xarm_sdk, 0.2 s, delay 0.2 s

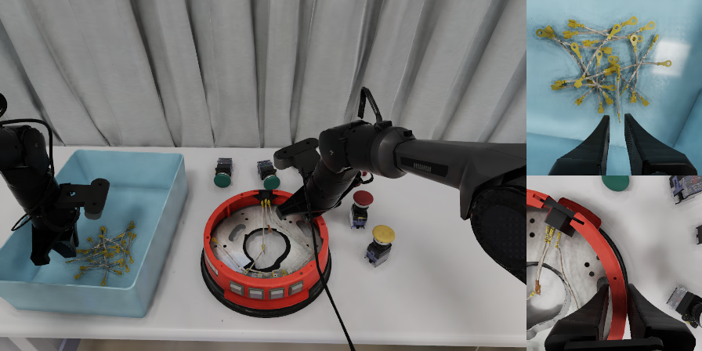R 453 -104 62, 32 12 -94, 46 -89 5, 18. L 390 324 43, 0 0 -100, -99 -15 0, 15. Camera -2 -16 552, 75 0 -66, -1 -100 -1
right.set_servo_cartesian([453.2, -103.6, 62.0, 177.3, -19.6, 28.5])
right.set_gripper_position(153)
left.set_servo_cartesian([390.2, 323.7, 43.4, 179.8, 0.3, -81.2])
left.set_gripper_position(123)

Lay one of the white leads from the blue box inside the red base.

right.set_servo_cartesian([449.5, -104.7, 56.3, 177.8, -18.5, 27.4])
right.set_gripper_position(107)
left.set_servo_cartesian([386.5, 324.5, 39.2, 178.9, 0.3, -80.9])
left.set_gripper_position(131)
